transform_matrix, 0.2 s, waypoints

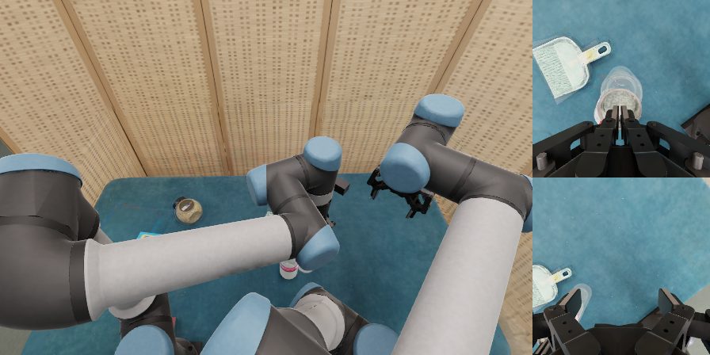R 314 -335 326, -1 -1 -100, -67 -74 1, 85. L 299 -133 245, 0 0 -100, -67 -74 0, 3. Camera -98 -31 910, 66 2 -75, 0 -100 -3
right matrix: 0.743 -0.670 -0.006 0.314 -0.670 -0.743 -0.010 -0.335 0.002 0.012 -1.000 0.326; gripper: 0.085
left matrix: 0.745 -0.667 0.000 0.299 -0.667 -0.745 0.001 -0.133 0.000 -0.001 -1.000 0.245; gripper: 0.003

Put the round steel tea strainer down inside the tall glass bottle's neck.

right matrix: 0.743 -0.670 -0.006 0.314 -0.670 -0.742 -0.010 -0.335 0.002 0.011 -1.000 0.326
left matrix: 0.745 -0.667 0.000 0.300 -0.667 -0.745 0.000 -0.138 0.000 0.000 -1.000 0.240; gripper: 0.000
